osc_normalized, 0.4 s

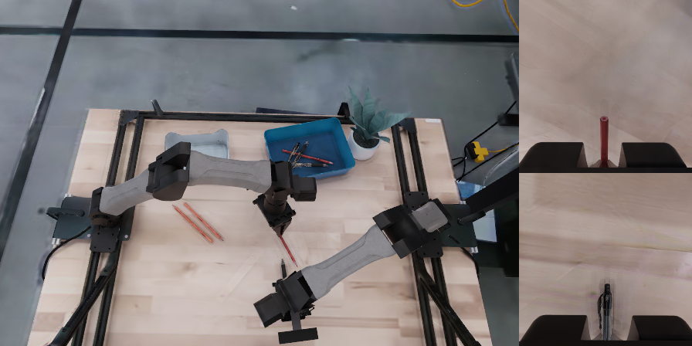R -177 -52 12, 1 -2 -100, -13 99 -2, 8. L -42 -32 50, -16 2 -99, 48 -87 -10, 5. Camera -309 47 1031, 42 -2 -91, 1 -100 3

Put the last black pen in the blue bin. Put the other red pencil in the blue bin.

[0.000, 0.000, 0.000, 0.000, 0.000, 0.000, 1.00, 0.576, -0.118, 0.243, -0.159, -0.429, 0.182, 1.00]
